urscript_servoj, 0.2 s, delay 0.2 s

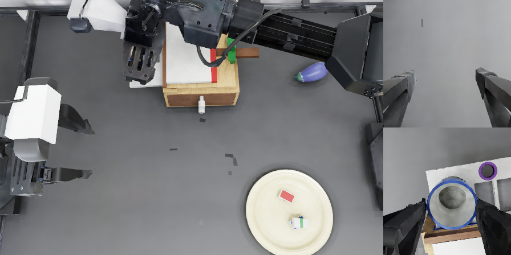R joints -19 44 -45 2 74 -10, 191 112 136, 6 28 -96, 99 -17 1, 46. L joints -2 -35 47 1 43 -2, -3 179 206, 0 -58 -82, -100 0 0, 59. Camera -116 8 679, 30 1 -95, -1 -100 -1
servoj([-0.3257, 0.7731, -0.7786, 0.0351, 1.2908, -0.1720]) # right
rq_move(66) # right
servoj([-0.0324, -0.6164, 0.8172, 0.0190, 0.7576, -0.0347]) # left
rq_move(16) # left

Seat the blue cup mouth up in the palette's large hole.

servoj([-0.3284, 0.7955, -0.7609, 0.0392, 1.2864, -0.1768]) # right
rq_move(86) # right
servoj([-0.0318, -0.6164, 0.8170, 0.0190, 0.7576, -0.0337]) # left
rq_move(15) # left
